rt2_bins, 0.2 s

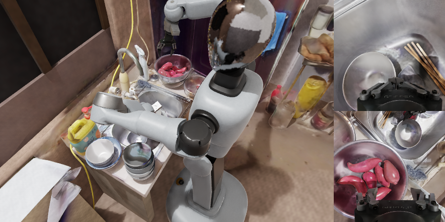R 458 -352 245, 19 3 -98, 70 70 16, 69. L 390 -126 -86, 12 -52 -85, -90 30 -31, 2. Camera -116 578 1039, 33 -54 -77, -86 -51 -1

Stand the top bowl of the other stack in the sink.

0 128 128 128 128 128 128 80 128 128 129 128 128 128 255
